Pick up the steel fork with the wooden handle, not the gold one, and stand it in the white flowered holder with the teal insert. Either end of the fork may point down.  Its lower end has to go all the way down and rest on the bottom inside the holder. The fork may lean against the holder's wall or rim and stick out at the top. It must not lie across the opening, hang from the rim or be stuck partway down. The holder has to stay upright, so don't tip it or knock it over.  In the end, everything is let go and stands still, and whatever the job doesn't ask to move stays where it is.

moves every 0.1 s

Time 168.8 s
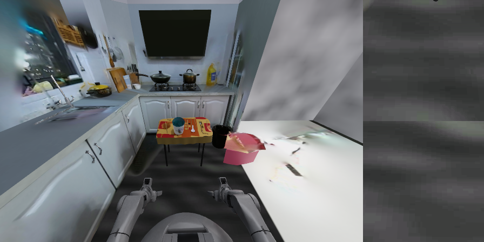C530 R565715353498586551600500504118e557611233 L447714351497586551600501504119e442611231 E500530

R500498502e501500501 B500500498 E498497
R500495508501500500500e503501503
R499489518503500500500e507502506
R497482528505499501500e512502510
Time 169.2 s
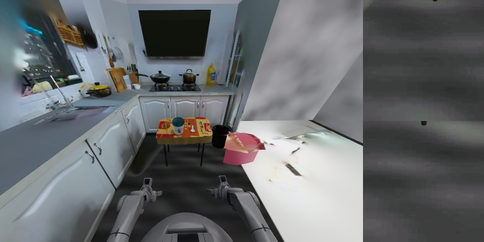C530 R564712357497585553600501504118e559612235 L447714351497586551600501504119e442611231 E500530

R499476536506498501500e516503514
R500470543507499500500e519502517
R500465547508499500500e522502520
R501460550509498501500e525501522
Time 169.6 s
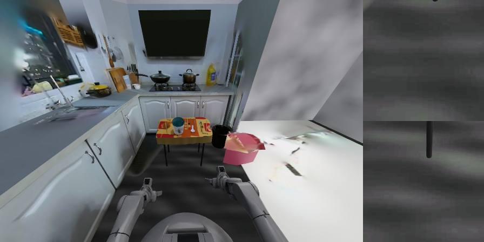C530 R562701372494580560600503505118e566612242 L447714351497586551600501504119e442611231 E500530

R502457550508498501500e527499525
R503454550508499500500e529497528
R505451549508499500500e531495529
R508450546507500500500e533492530
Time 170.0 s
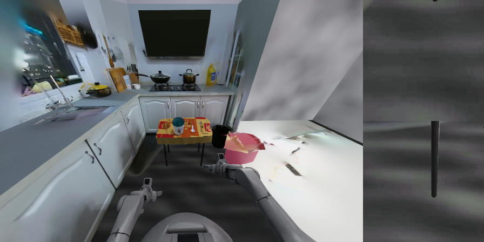C530 R561684390491573567600505507118e577611252 L447714351497586551600501504119e442611231 E500530

R510449543506500499500e535489531
R514449540505500499500e535486531
R518450536504501499500e535483530
R521452530503502499500e535480528
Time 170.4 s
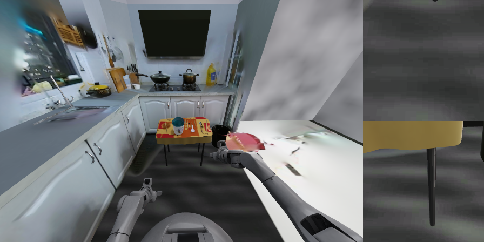C530 R565666403491570571600506507118e590605264 L447714351497586551600501504119e442611231 E500530

R525454526502503498500e535477526
R528456521502503497500e534475524
R531457517501504497500e533473521
R533460513499505498500e531472519
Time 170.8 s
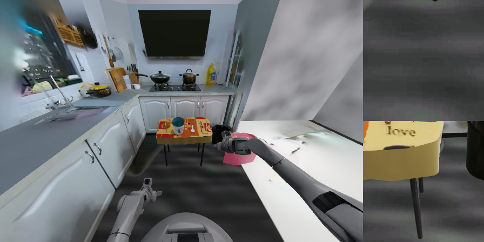C530 R573651409495571571600505502118e602596273 L447714351497586551600501504119e442611231 E500530

R535462510499505498500e528471518
R536465506499506498500e526471514
R536469502498506498500e524472511
R534470500497506498500e521473510
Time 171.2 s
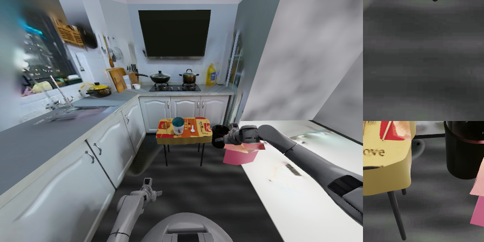C530 R585640410501573568600504494118e612585278 L447714351497586551600501504119e442611231 E500530

R532473498497506498500e519475507
R530476497498506498500e516478504
R527480497499505498500e514481502
R521484496499504499500e511484501
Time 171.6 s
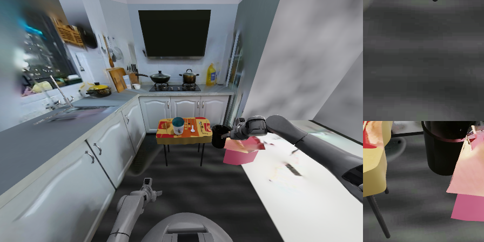C530 R596632409507576565599501487118e618578280 L447714351497586551600501504119e442611231 E500530

R515488497499503499500e508488501
R509493498e504493502
R504496499e501497501
hold
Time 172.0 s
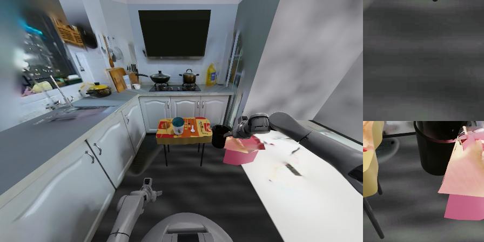C530 R599629408509576565599501485118e620575280 L447714351497586551600501504119e442611231 E500530

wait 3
B505502502
B509504504
B513507506
B517509507
B519510507
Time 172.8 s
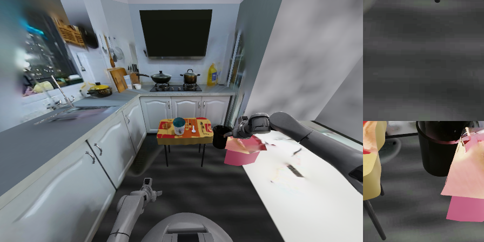C531 R603630405510576564599501484118e623576276 L451716349497586551600501503119e445612229 E500530

B519511507
B520511507
B520511507
B520511507
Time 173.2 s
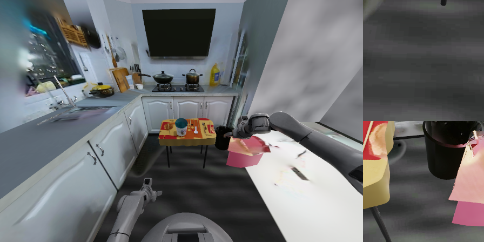C530 R597628406510576564599501484118e617574278 L445713351497586551600501503119e439610231 E500530

B520511507
B519511508
B519511508
B519510508
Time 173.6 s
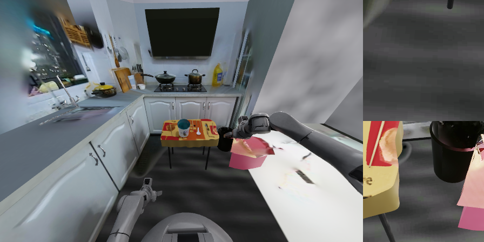C531 R596628407510576564599501485118e616573279 L444713351497586551600501503119e438610231 E500530

B520510507
B520510507
B520511507
B520511507
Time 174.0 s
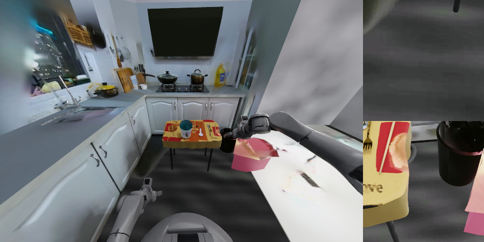C531 R597629406510576564599501485118e617575278 L445715350497586551600501503119e439611230 E500530

B520511507
B520511507
B520511507
B519511507
